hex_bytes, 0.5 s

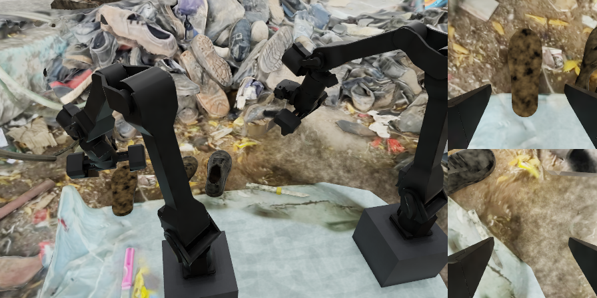R 199 539 753, -16 95 25, 65 -9 76, 86. L -294 601 623, -6 90 43, 98 -2 19, 86. Camera 721, 0 64 77, 100 0 0

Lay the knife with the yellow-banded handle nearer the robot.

55F30FC7C9B24B032400080080080080080080000E
